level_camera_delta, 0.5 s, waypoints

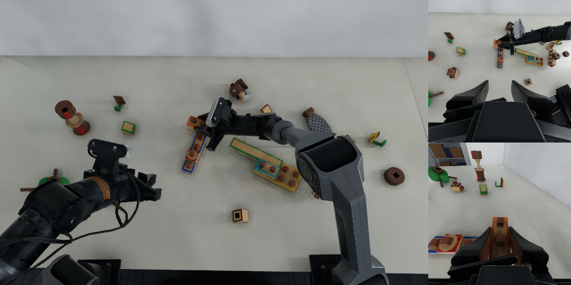R -44 803 428, -82 50 29, 33 -1 94, 31. L -157 617 202, 33 82 48, 93 -19 -31, 44. Camera 849, 0 91 42, 100 0 0

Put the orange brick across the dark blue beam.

R503513494493500495469 L501500500500500501501
